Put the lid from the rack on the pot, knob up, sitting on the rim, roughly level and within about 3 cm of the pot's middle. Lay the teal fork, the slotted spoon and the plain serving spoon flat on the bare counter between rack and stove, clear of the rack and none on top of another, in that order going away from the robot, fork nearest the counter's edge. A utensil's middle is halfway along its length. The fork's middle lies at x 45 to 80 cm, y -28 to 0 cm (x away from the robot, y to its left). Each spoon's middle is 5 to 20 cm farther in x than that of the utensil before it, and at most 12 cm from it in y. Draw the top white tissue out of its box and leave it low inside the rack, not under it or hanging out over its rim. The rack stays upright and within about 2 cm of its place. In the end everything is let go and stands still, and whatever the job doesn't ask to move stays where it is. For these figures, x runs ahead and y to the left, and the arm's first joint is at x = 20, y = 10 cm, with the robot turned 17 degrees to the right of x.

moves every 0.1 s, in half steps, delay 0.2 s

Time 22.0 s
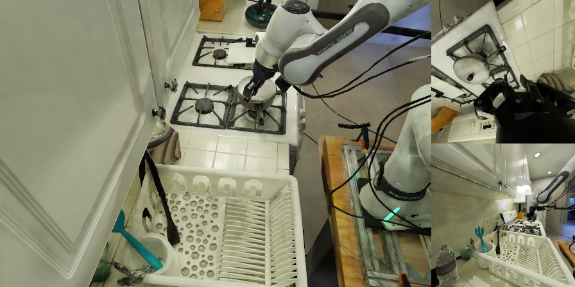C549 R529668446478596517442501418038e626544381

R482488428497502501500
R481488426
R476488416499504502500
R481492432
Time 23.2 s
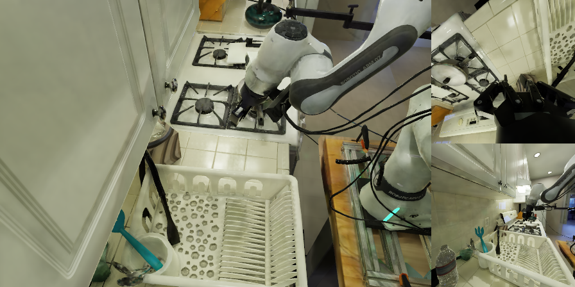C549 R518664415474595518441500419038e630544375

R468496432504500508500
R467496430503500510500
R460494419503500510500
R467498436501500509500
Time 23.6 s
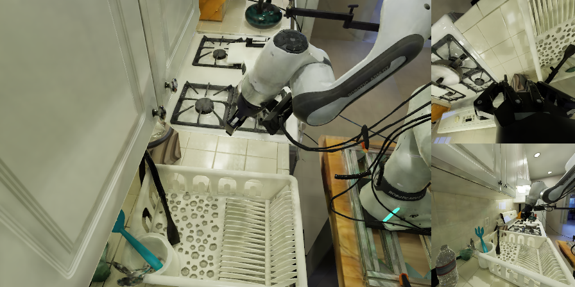C549 R513663404471594521442500419038e629544373

R463498435502502507500
R458496433503502510500
R451494422503500510500
R455498440502500507500
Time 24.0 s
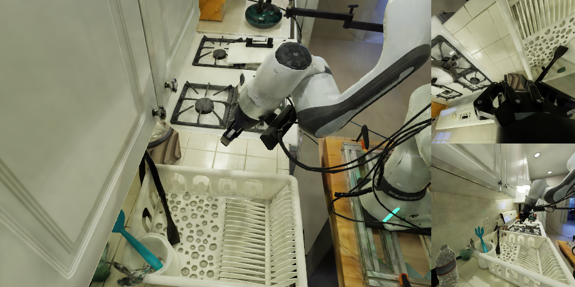C549 R509662393468592522442499419038e629544371

R453500440502500507500
R448504436502500507500
R442504423502502507500
R451508439
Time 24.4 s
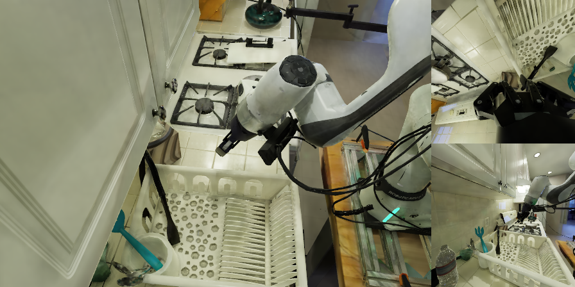C549 R505660383464590524442499418038e628544369

R450508436501502503500
R448506436503502503500
R444504424503502503500
R451506439
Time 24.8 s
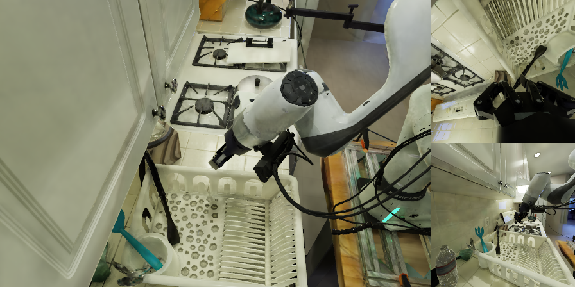C549 R500659373460588525443498418038e625544368

R448508436501502503500
R443510432502502505500
R436512421502500505500
R429518412502500507500
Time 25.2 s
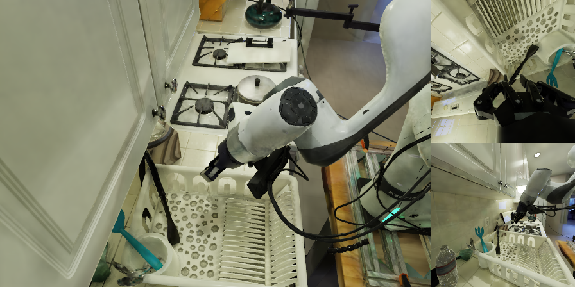C549 R496658364457586527443498418038e621544367

R421524410502500507500
R417528415499502508500
R411536419499502508500
R406542423499502510500
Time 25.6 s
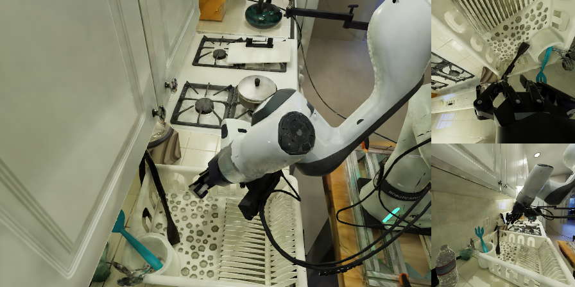C549 R488658353451582530444497417038e613546367

R404546427499502510500
R401550430498502512500
R399552432498502512500
R401552437498500512500
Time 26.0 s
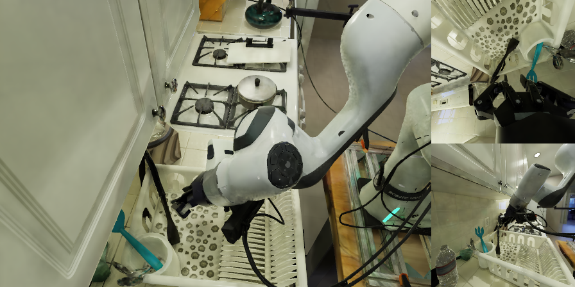C549 R478660344446578531444494417038e602549367

R420548449497502508500
R428546456497502508500
R436540463498502506500
R442536465498502506500
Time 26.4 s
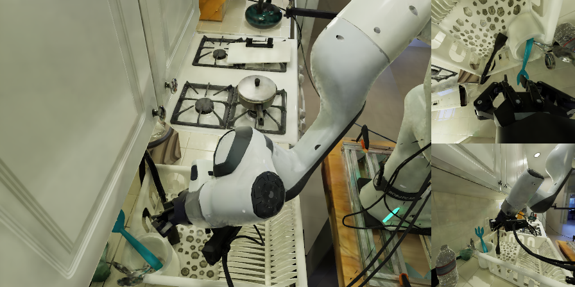C549 R468664337440574531446491417038e591554367

R450534468499502504500
R457534472499502504500
R464532475
R467532478497502501500
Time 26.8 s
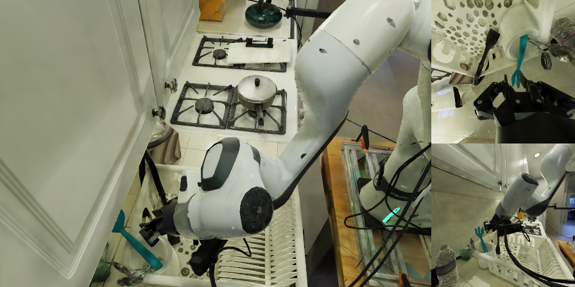C549 R460667333437571531446489417038e584559366

R470530481
R470530481497502501500
R472530482
R478528484
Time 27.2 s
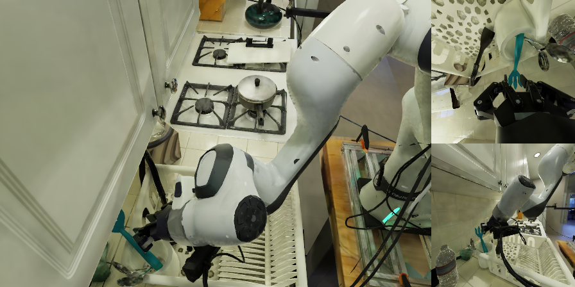C549 R457668331436570531446488417038e581561365

R484526486
R487524489
R491524490
R492522493
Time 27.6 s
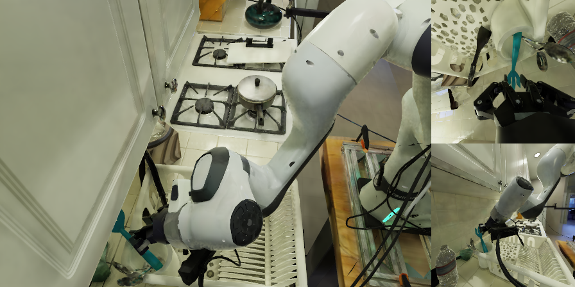C549 R455669330435569531446487417038e579562365

R494518494
R497510497
hold
R502496501
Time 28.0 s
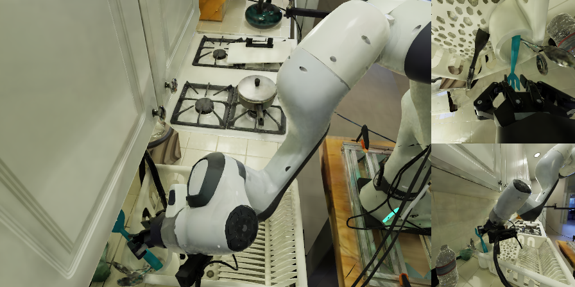C549 R454672328436570531446487417038e577564364

R503494503
R504494501
R506496502
R506496502
R506496502
R506496502
R506496502
R506496502
R489514509
R475528512
R465540516
R458546511
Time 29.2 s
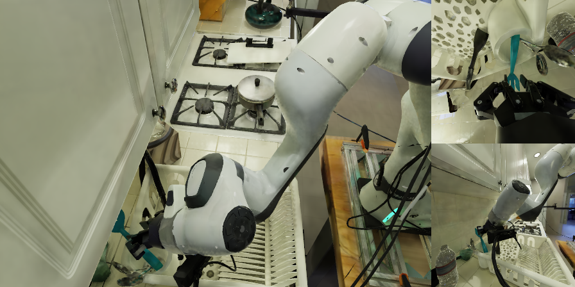C549 R453672329436570531445487417038e576565364

R459542503
R459540497
R460536493
R462532493
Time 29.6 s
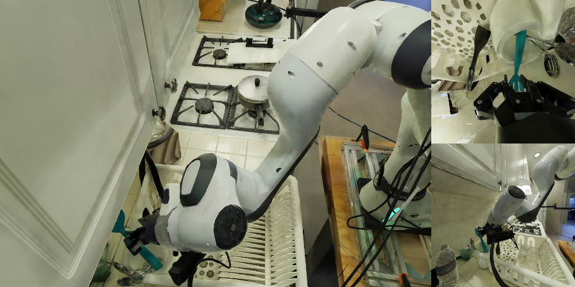C549 R451675332437570533444488418038e574567365

R464532494499494504500
R464530494499494504500
R468528493
R469528492
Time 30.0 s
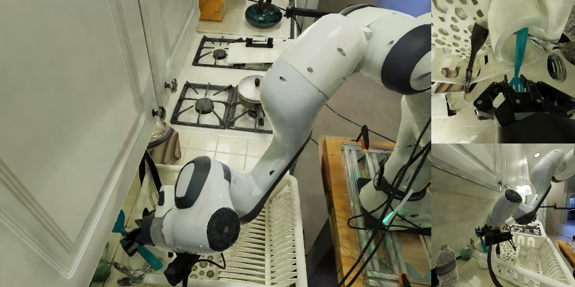C549 R448678333437570533444488418038e572570365

R469528492
R474524491
R476522490
R480520489
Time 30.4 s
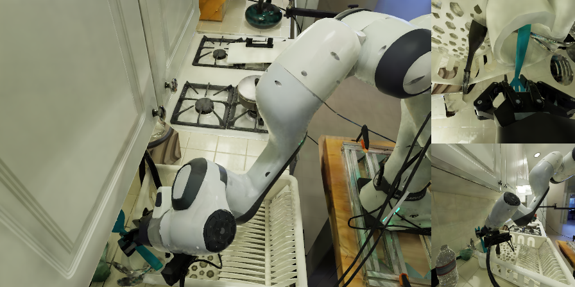C549 R446680334436569533444488418038e570571365

R481518487
R483518488
R483516488
R484516490
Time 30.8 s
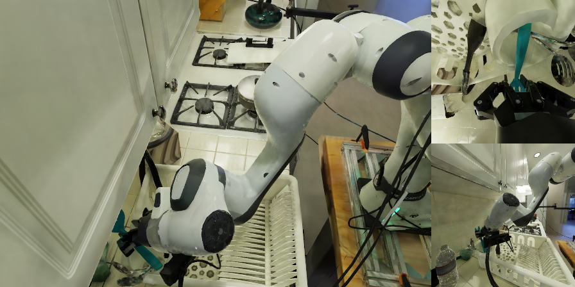C549 R445680334436569533444488418038e569572365

R489512494
R492508497
hold
hold
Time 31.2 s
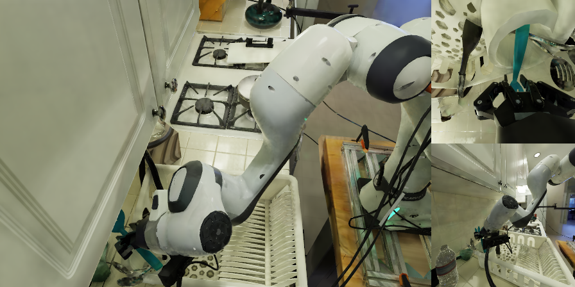C549 R443682332435569531446487417038e568574365

hold
R504498501
R504498501
R504498501
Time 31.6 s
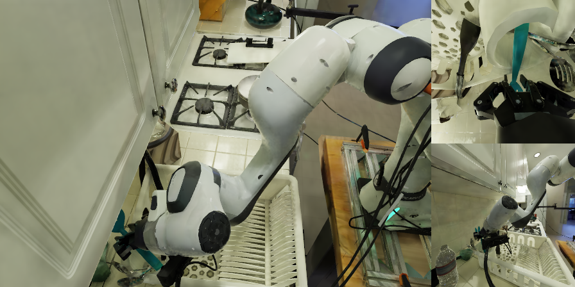C549 R443682332435569531446486417038e567575365

R504498501
R504498501
R504498501
R504498501
R504498501501500498463
R504498501501500498463
R504498501501500498466
R504498501501500498474
R504498501501500498483
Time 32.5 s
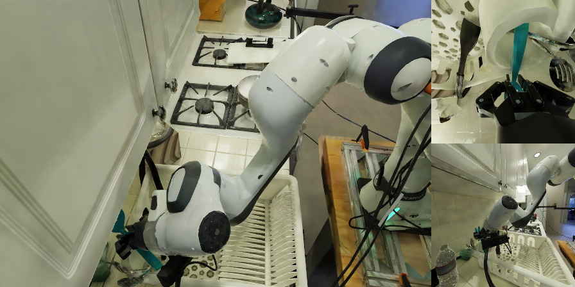C549 R443682332435569531446486417022e567575365

R504498501501500498486
R504498501501500498486
R504498501501500498486
R504498501
R504498501
hold
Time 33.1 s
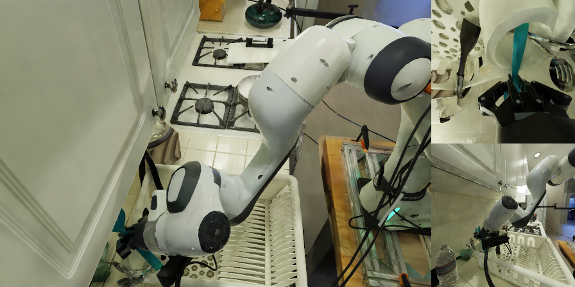C549 R443682332435569531446486417015e567575365

hold
hold
hold
hold
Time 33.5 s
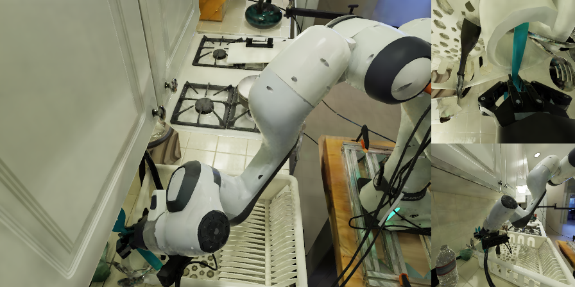C549 R443682332435570531446487417015e568574365

hold
R499468502
R497436503
R494406506
R493386508
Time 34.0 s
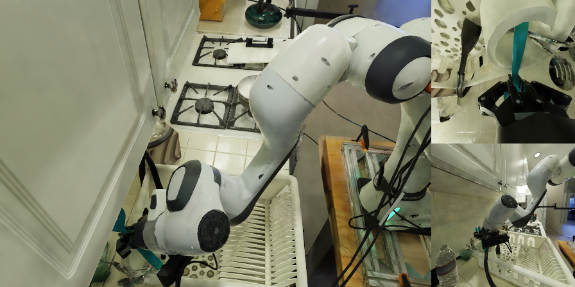C549 R443682332436570531446487417015e568574365

R510392508
R527406507
R553440524501508498490
R569466545499514496490
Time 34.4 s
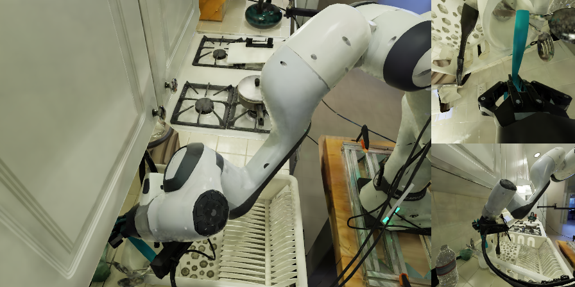C549 R442666332435570530447486417015e574568366

R582484562500518494490
R562492553500514494490
R563490556499516496490
R567488557498518495490
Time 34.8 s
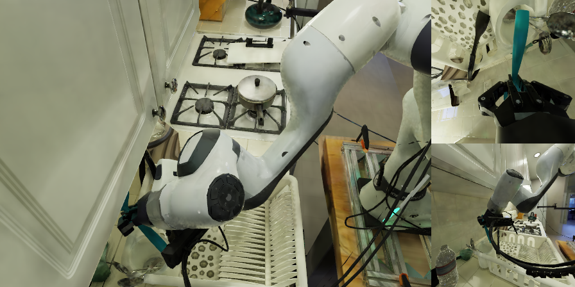C549 R451660336438572532443487419015e581561367

R574486561498520495490
R558486547497516497490
R561484550499516497490
R565484552497516497490
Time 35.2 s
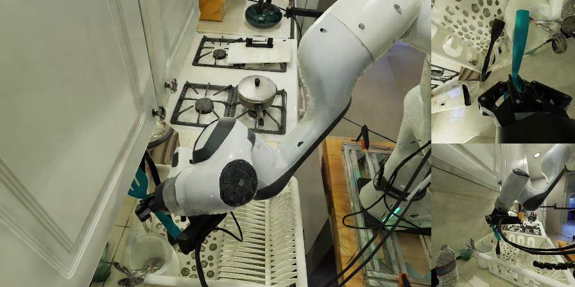C549 R460660344444575535437488424015e588556368

R573484559498518495490
R554484546497514497490
R555484548497514497490
R557486551495514496490
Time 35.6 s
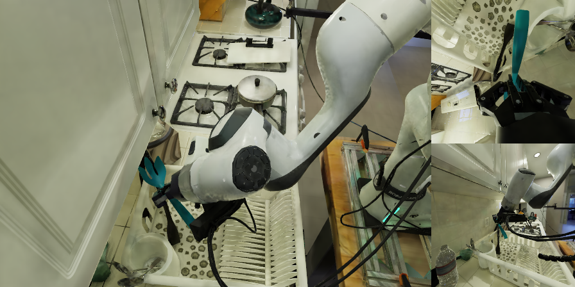C549 R470660351449577538430490429015e595552368

R564490560495516496490
R546488545497510497490
R547490548494510498490
R548492550492510497490
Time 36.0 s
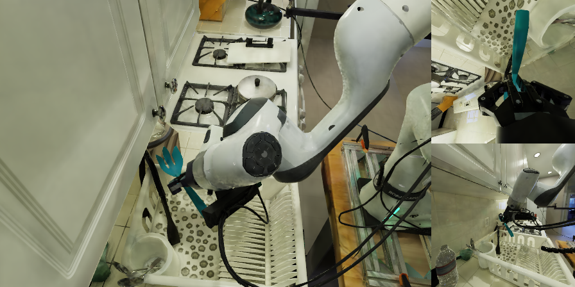C549 R479660359455579541425491435015e603549369

R556494559491512497490
R537492546492508499490
R538492549492510499490
R541496552490510499490
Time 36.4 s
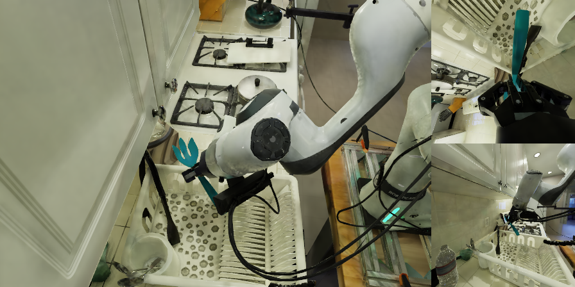C549 R488661367461582542420493440015e609547368

R548500559488512498490
R533498547490508499490
R534496550492508499490
R538498551490510499490
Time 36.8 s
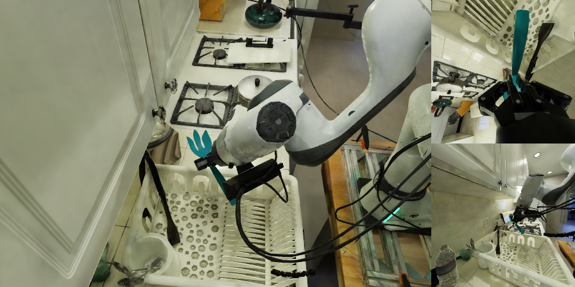C549 R497662375467585541416493446015e615545369

R545500560488512498490
R531496546491508501490
R534496550491508501490
R537498553491508501490
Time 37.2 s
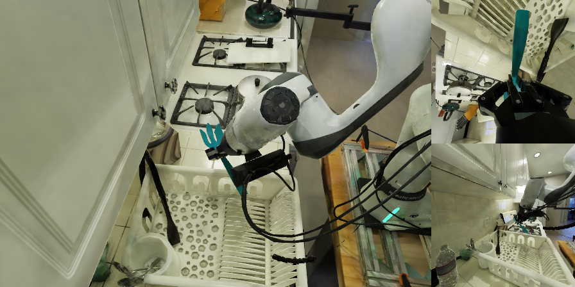C549 R504664382472587540413494452015e620544369

R544500562490510499490
R530496548492508499490
R531496551492508499490
R532496553492510499490
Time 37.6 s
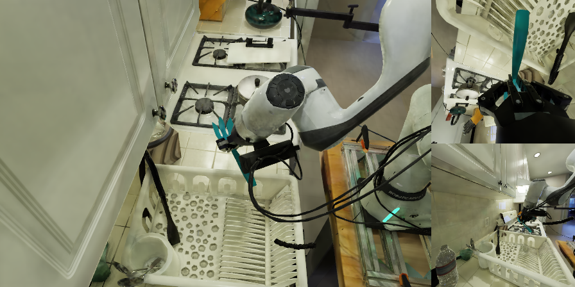C549 R513667391478590537409495458015e625544369

R542500563490512499490
R527496551493508502490
R530498555493508502490
R534498556492508499490
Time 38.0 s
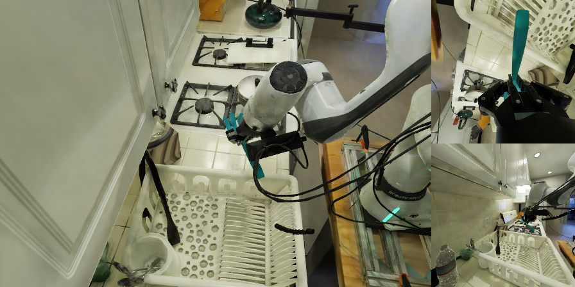C549 R521668398483592534407496464015e629544369

R543502565490512499490
R527496551494508500490
R529506550494508500490
R533516547494508500490
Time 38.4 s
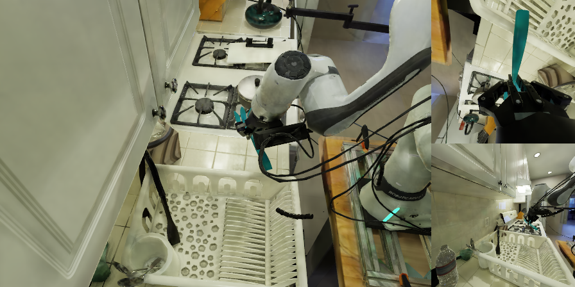C549 R529671406488594531405497470015e632544370

R536524548494510500490
R538540545494510500490
R536552538496508501490
R529560531496506499490
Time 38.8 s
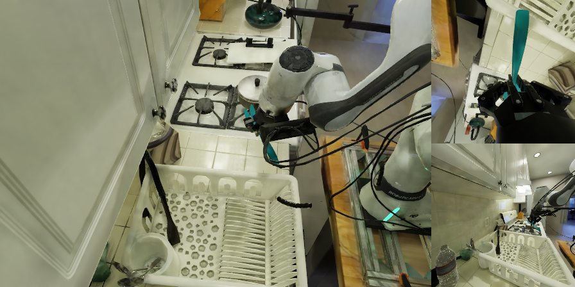C549 R536675412492596528403499475015e633544371

R524572527498506499490
R519580524498506499490
R516588522498508499490
R504596518498506499490
